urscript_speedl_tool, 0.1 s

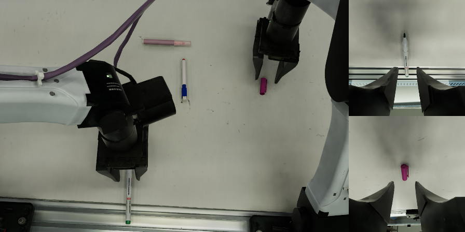R 211 659 431, 0 100 -1, 98 0 -19, 40. L -87 656 203, 2 100 3, 100 -2 1, 38. Camera 704, 0 90 44, 100 -1 0

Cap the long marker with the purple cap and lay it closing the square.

speedl(in_tool([0.000, 0.000, 0.000, 0.00, 0.00, 0.00]), a=5) # right
rq_move(137) # right
speedl(in_tool([0.004, 0.001, 0.006, 0.00, 0.00, 0.00]), a=5) # left
rq_move(144) # left
